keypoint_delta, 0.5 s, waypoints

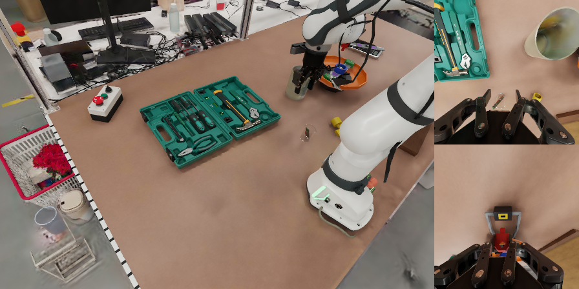R 760 626 1300, -20 84 -50, 93 0 -37, 34. L 400 595 815, 4 100 -9, 89 1 46, 65. Camera 757, 6 76 64, 100 -8 0

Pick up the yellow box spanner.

R500501500533499488469500513 L569512496499499487505500497
